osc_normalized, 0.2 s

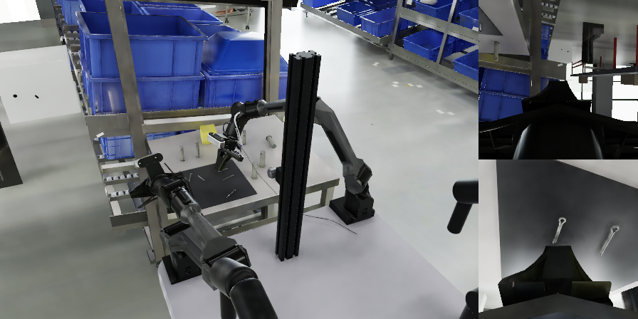R 324 66 25, -15 47 -87, -94 -33 -2, 0. L 185 337 135, 89 16 -42, -18 98 -3, 0. Camera -811 448 870, 77 -31 -56, -38 -93 0

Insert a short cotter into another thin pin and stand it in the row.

[0.000, 0.000, -0.002, 0.000, 0.000, 0.000, 0.67, 0.000, 0.000, 0.000, 0.000, 0.000, 0.000, 1.00]
